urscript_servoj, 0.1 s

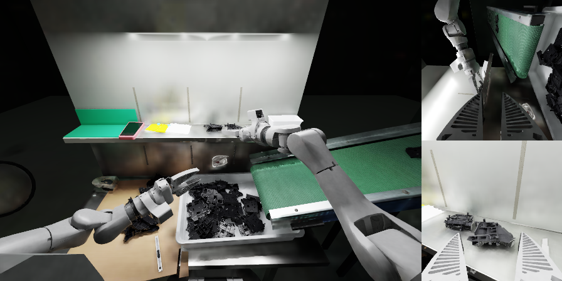R joints -61 -21 -14 -102 27 -48 5, 520 -100 381, 86 38 -34, 40 -92 -1, 119. L joints 67 58 56 -81 50 -27 45, 286 78 291, 58 -81 10, 4 -9 -99, 39. Base. Camera -233 23 759, 86 -1 -51, 0 -100 0
servoj([-1.0688, -0.3676, -0.2494, -1.7740, 0.4630, -0.8334, 0.0876]) # right
rq_move(1) # right
servoj([1.1659, 1.0066, 0.9745, -1.4202, 0.8731, -0.4640, 0.7779]) # left
rq_move(172) # left
set_base([0.000, 0.000, 0.0000])

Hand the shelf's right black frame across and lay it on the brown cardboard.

servoj([-1.0682, -0.3659, -0.2498, -1.7736, 0.4626, -0.8330, 0.0876]) # right
rq_move(11) # right
rq_move(168) # left
set_base([0.000, 0.000, -0.0003])
